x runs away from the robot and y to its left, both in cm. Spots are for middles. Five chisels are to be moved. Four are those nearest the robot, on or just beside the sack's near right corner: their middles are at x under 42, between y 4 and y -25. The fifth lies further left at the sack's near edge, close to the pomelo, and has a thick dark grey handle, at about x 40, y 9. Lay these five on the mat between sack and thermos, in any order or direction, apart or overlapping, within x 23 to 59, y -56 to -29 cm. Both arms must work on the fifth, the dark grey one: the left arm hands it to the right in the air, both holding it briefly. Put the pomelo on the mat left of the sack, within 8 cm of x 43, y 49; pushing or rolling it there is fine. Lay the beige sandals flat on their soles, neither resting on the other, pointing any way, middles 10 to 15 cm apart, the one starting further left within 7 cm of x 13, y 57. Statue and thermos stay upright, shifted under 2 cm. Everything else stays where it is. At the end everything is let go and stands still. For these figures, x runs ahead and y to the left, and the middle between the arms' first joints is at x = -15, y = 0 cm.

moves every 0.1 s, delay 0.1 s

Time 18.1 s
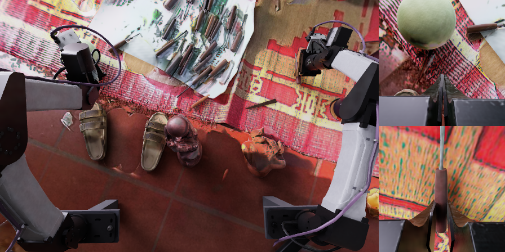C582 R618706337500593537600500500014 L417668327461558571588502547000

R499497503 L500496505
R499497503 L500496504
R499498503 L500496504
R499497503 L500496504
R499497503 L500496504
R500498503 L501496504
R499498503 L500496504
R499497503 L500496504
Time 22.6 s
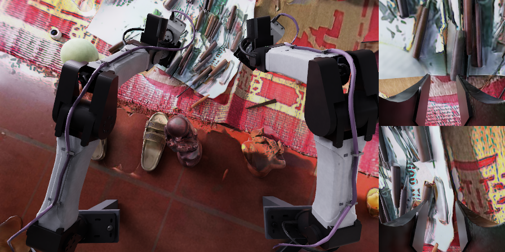C582 R553682344516581557579524444040 L480687347525581553583510445037

R472508500503517501505 L503530483492505502500
R478509500503516501505 L503525483493505502500
R487513500502515500500 L503521484493505501500
R491515499501514500500 L504519485494505501500
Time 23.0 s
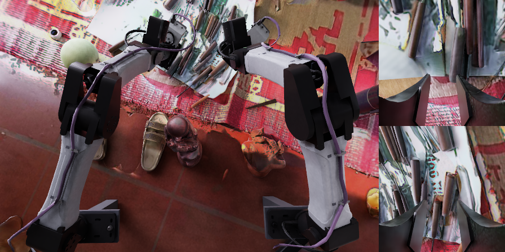C582 R540681345519578559572530437044 L480690346524583551583510445037

R495519498499511498500 L504519486495505501500
R496521496496508497500 L503521484494504501500
R499523495495506496500 L503521484494504501500
R501524493494505495500 L503521484494504501500
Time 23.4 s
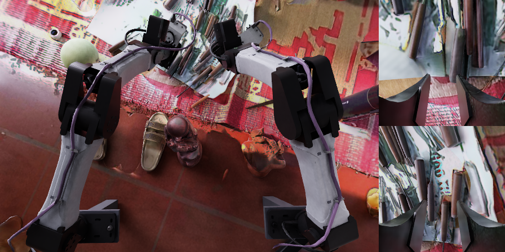C582 R536684347522578559567532433044 L480690347524583551583510445037

R503520491494504495500 L503521484494505501500
R504519491495503495500 L503521484494505501500
R504518492495503495500 L503519485495504501500
R504518494496503495500 L503514488496504501500
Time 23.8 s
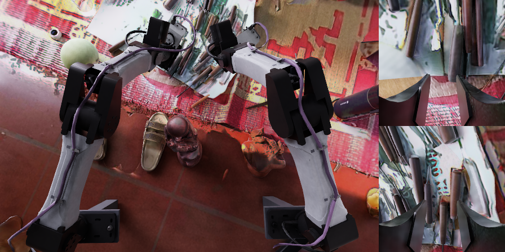C582 R536688346523580556566529431044 L480692345525584549582509444037

R504519493496503495500 L503512490497503500500
R504520491495503495500 L503512490497503500500
R504520491495503495500 L503512490497503500500
R504517492496503496500 L503512490497503500500
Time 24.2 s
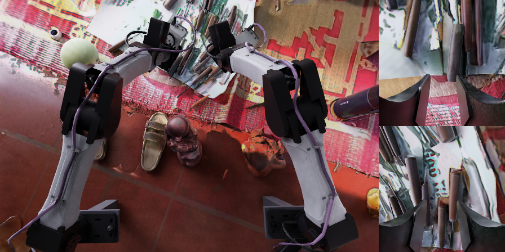C582 R535691347524581554566527430044 L481692345525584549582509444037

R505513492497503496500 L503512490497503500500
R505511492497503496500 L502512491497503501500
R505510493497502496500 L501511491497503501500
R505510493497502496500 L499509493497502501500
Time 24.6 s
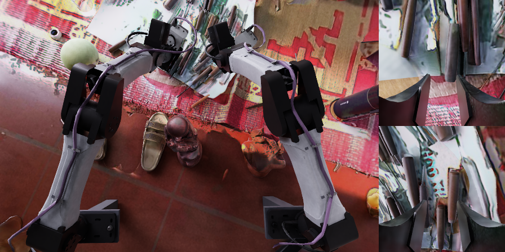C582 R535692346524581553566526430044 L481693345526584548581508443037

R504510494498502496500 L499505496
R504510493498502496500 L498503497
R504510493498502496500 L498503498
R504510493498502496500 L498502498
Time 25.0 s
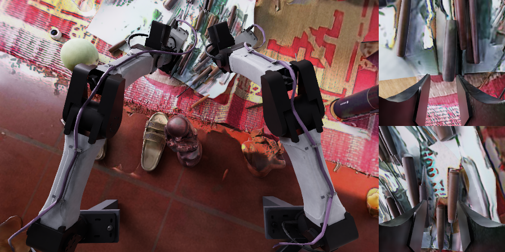C582 R535692346524581553566526430044 L482694343526585546581508441037

R505510493498502496500 L499502499
R505510493498502496500 L499501499
R504509494498502496500 L499501499
R504509494498502497500
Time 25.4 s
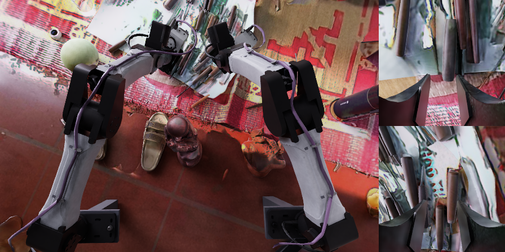C582 R536693346525581553566526429044 L482695343526585546580508441037

R504508495498502497500
R503507495498502497500
R503507495498502497500
R503506496498502497500
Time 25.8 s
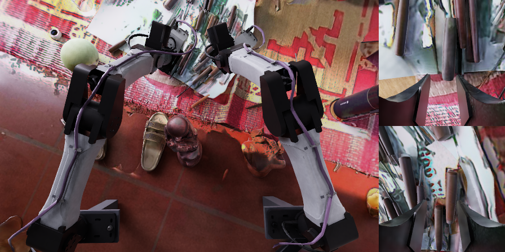C582 R536693346525581552566525429044 L481695343526585546580507441037

R503506496499502497500
R503506496499502498500
R503506495499502498500
R503506495499502498500
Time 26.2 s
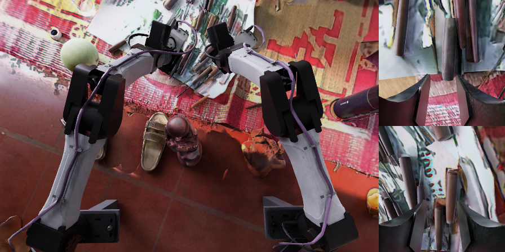C582 R536693346526581552566525429044 L481695343526585545580507441037

R503507495499502498500
R503507495498502498500
R503507495498502498500
R504512495498502497500
R504518494497502496500
R504523493496502495500
R505525492495502495500
R505523491495501494500
R505521491495500494500
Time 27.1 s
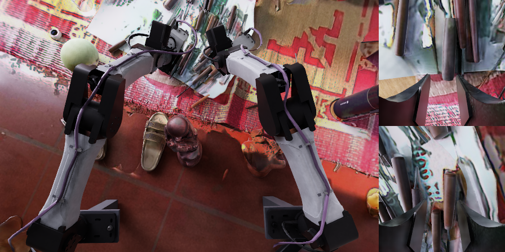C582 R536698346527582551566522429044 L481695343526585545580507441037

R505519492496500495500
R505518493496500495500
R505518493496500495500
R505518494496500495500
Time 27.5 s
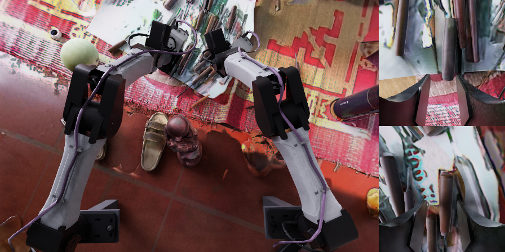C582 R536703345528582549567520428044 L481695343526585545580507441037

R505514492496500495500
R505510492497500496500
R503504495498500498500
R501500499499500500500
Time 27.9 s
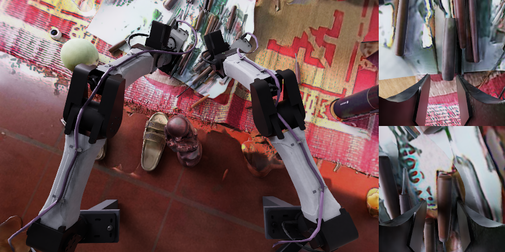C582 R536705345528583548567519428044 L481695343526585545580507441037

R501500499499500500460
R501500499499500499460
R501500499499500499474
R501500498499500499483
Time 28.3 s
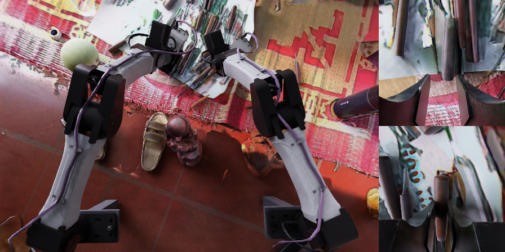C582 R536705346528583549567520428017 L481695343526585545580507441037

R501500498499500499484
R501500498499500499484
R501500498
R501500498
R501500498
R501500498
R500486501502500499490
R499471505504500499490
R499457508506500499490
R505446511509501500490
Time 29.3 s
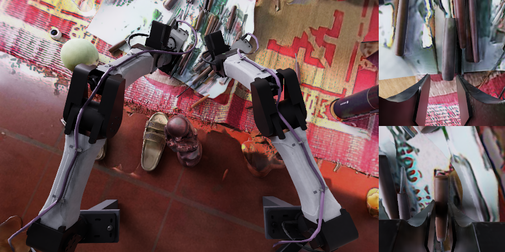C582 R537705344529583547567518428017 L481695343526585545580507441037

R510434518512502502490
R509438523513502502485
R511443526513494502485
R518452521510487500485
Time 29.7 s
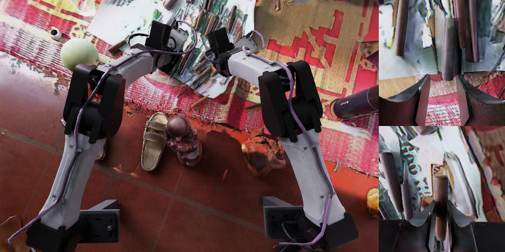C582 R538695342528582549567520428016 L481695343526585545580507441037

R531464512506481497490
R537467514505477495490
R538469517506475495490
R537469518507473495490
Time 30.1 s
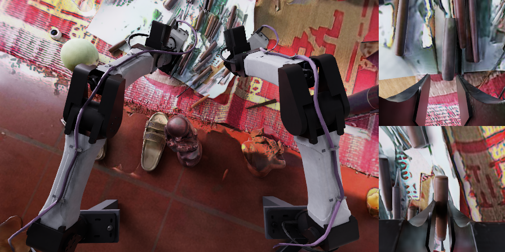C582 R549692340524583551577515439016 L481695343526585545580507441037

R536470518508472495490
R535470518508471494490
R536472517508471494490
R536474516507471493490
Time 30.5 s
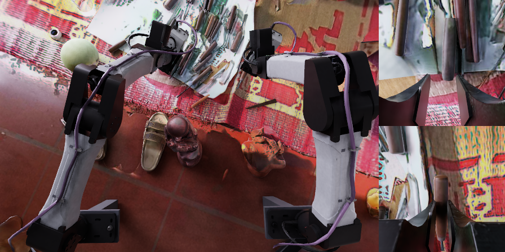C582 R563692338516583553590509458016 L481695343526585545580507441037

R535478514507470493490 L501505500
R533481514506470493490 L502510501499502499500
R526489512506471494490 L502513501
R520495512505473495490 L501515500498503500500
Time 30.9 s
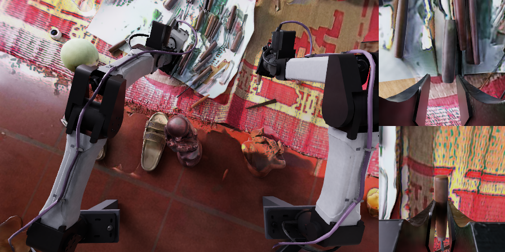C582 R575693336509584553597503478016 L482696343526585545580507441037

R513500511504480497490 L501514498498502501500
R508506508502486499490 L501512498498502501500
R505511508502492500490 L499512497497501501500
R504515507501495501490 L499512496497501501500
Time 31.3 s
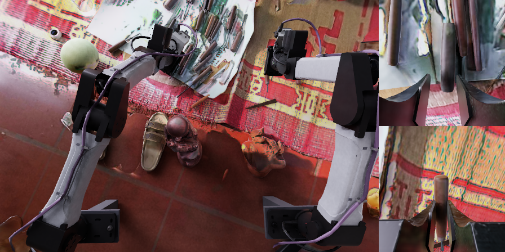C582 R581694337503584554600499497016 L483701344527585545579507439037

R504516505500496501490 L499513496496501501500
R504515506500497501490 L498514494496501502500
R504509506 L498510494497501502500
R503509504 L498506493497501502500
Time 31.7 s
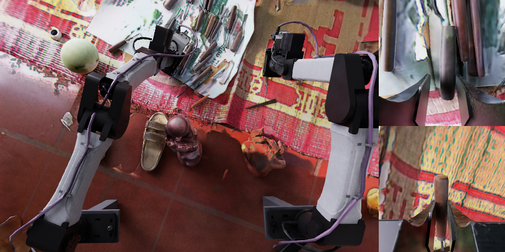C582 R581698338502585553600498499016 L483704345527586544579506439037

R502509503 L498503495
R502511503 L498502496
R502512503500498502490 L497502497
R502511504 L497502497
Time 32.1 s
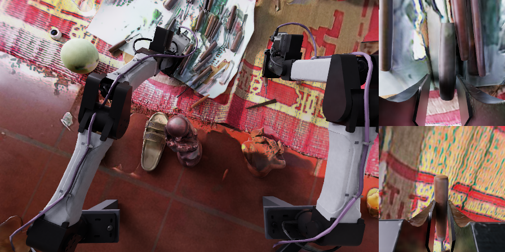C582 R582701338502585552600498499016 L483705344527586543579506438037

R502510504 L496502497
R503508503 L497502496
R503505503 L497502496498500502463
R503503504 L498502496498500502463
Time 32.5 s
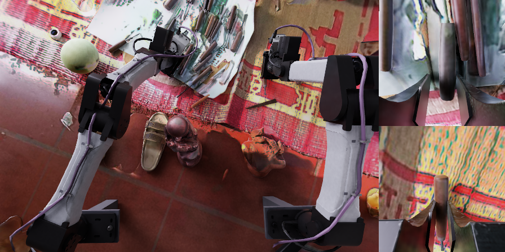C582 R582704337502586552600498500016 L483705344527586543578506438028

R502501505 L498502496498500501481
R502501505 L496504495498499502484
R502501505 L496503495498499502484
R502501505 L497502496499500502484
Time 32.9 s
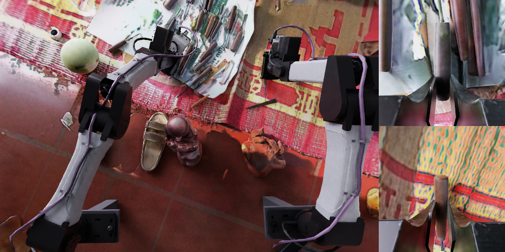C582 R582704337502586551600498500016 L483705344527586543578506438017

R502501505 L496502496
R502501505 L496502496
R502501505 L496502496
R502501504 L496502496
R501501503 L496502496
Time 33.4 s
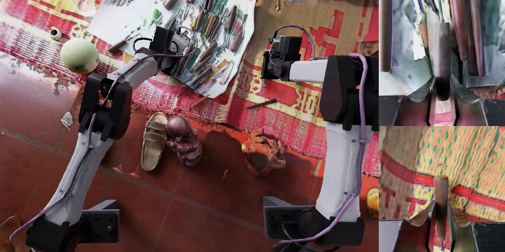C582 R582704338501586552600499500016 L483705344527586543578506438017

R500500503 L496502496
R499499504 L497501497
R499498504 L496501497
R499498504 L496501497
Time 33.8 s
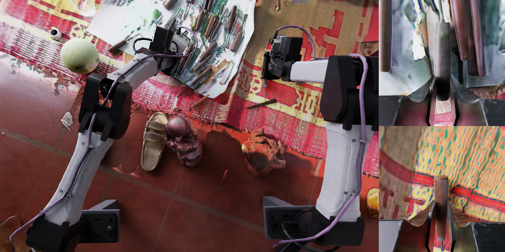C582 R582705338500586552600500501016 L483705344527586543578506438017

R500499503 L497501497
R500499503 L497501496
R499499503 L497501496
R500499502 L496501497
R500499503 L496501497
R500499502500500500518 L499487501500499500490
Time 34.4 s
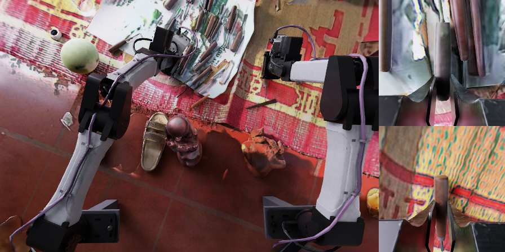C582 R582705338499586552600500501016 L483705344527586543578506438017

R500499503500500500518 L501472505503500499490
R500499502500500500516 L503459509505500498490
L505455514506500498490
R500503496 L512441519510499496490
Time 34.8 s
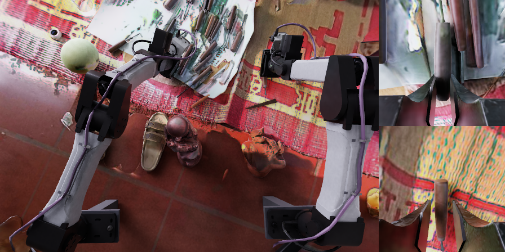C582 R582704340499585553600500501032 L482705341526588540578505438017

R500503496 L516428521512499494490
R500503496 L515432523512499494490
R500503496 L517437530514499494490
R499488498499502503500 L519444527512499493490
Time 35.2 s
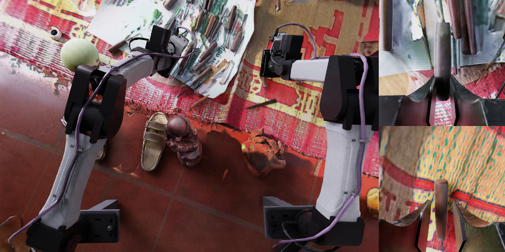C582 R582704340499585553600500501032 L481698339526588540578505438017

R499473501500504505500 L518450516508498493490
R499459503501505508500 L519449511507498493490
R499458504502505507500 L520450514507498492490
R499445507502506509500 L519445517503497487490
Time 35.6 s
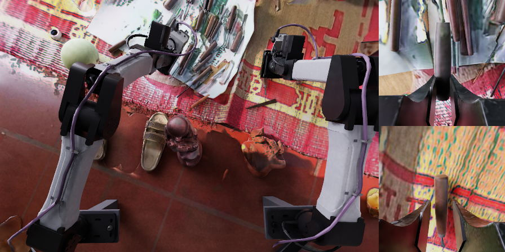C582 R582702338497586551600503500032 L482693339528586543579505438017

R497438508502507512500 L517442517498495481490
R494435502500508515500 L520441512493494477490
R492434499499509517500 L523438510490494474490
R481440495498508518500 L523449506489494475490
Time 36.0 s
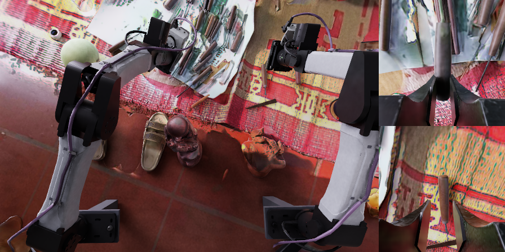C582 R583691340493584553599511496032 L485690338534586538580495440017

R469447492497507519500 L523463498486494476490
R469460491497506516500 L520472495488496481490
R464463493499506516506 L523472493487496479490
R457463496501506516506 L525471493485495477490
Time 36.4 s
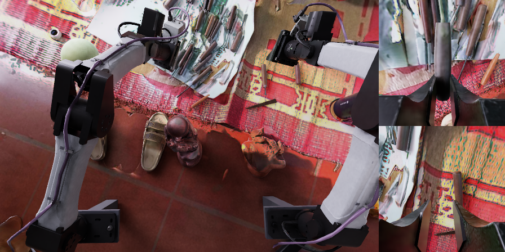C582 R579678341484583553596527488033 L490684336548582529580471448017

R448461496501506517507 L526470493484494475490
R443458499502507518500 L526469494483494474490
R444456501503507518506 L526475495484495474490
R446457501503508518500 L527477498485496474490
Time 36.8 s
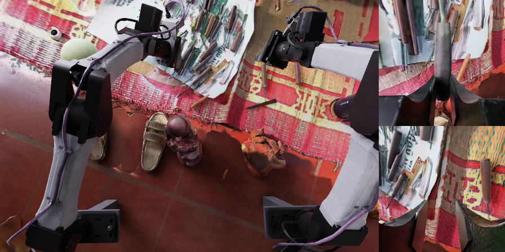C582 R566674337475582551591538482041 L496678334562575522575450457017

R448457501503509519506 L529484495487497478490
R448457501503509519500 L532487493490499481490
R447457501504509519506 L529491497494499487490
R446456502504508519500 L524494503498498492490
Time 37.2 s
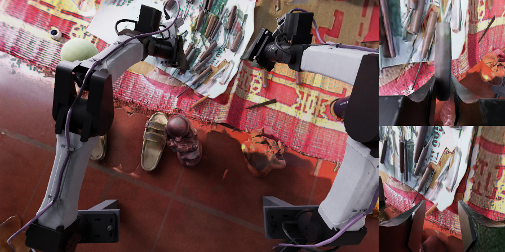C582 R552670335467579551583550475048 L501676332572567516568435467017

R446455502504508519506 L525498502500499494490
R447455503504508520500 L525498503501500495490
R454472500501508518505 L524498505502500495490
R460488498499508516500 L522499507502500496490
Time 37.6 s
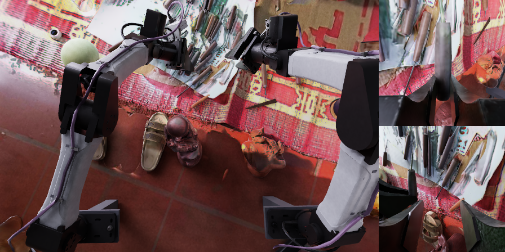C582 R538666333459575552573561469054 L505678330574566515567432469017

R467490504501508512500 L517496508502500496490
R472492509502508509500 L513494508502499496490
R475498509502506506500 L510492505501500496490
R477503508502505504500 L508491503501502495490
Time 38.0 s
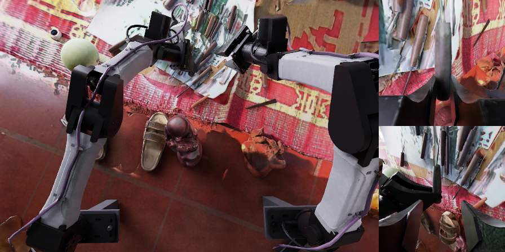C582 R529664334455571554564568465056 L508680331575565515566432469017

R479503510502504503500 L508491502501502495490
R481500512503504502500 L508491502501502495490
R482499514504503502500 L508491502501502495490
R483500513504503501500 L508491502501502495490
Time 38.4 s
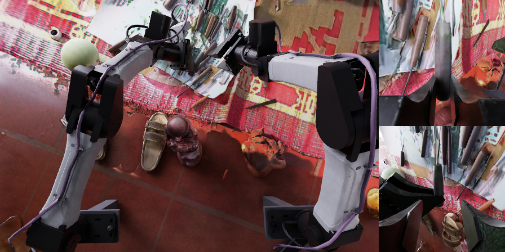C582 R524667335454571554563568463056 L508680331575565515566432469017

R484502512504503501500 L508491502501502495490
R485502510503503501500 L508491502501502495490
R487500509503503501500 L507492503501501496490
R490496509503503501500 L506493503501501497490
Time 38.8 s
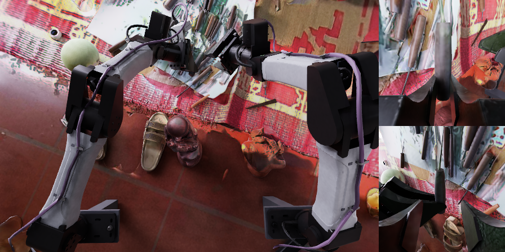C582 R522670336454571554563569463056 L509679331576563515564430468017

R492494508504503501500 L504495502
R494495505503502501500 L504497501
R496497502501502501500 L503499501
R497498500500501501500 L503499501
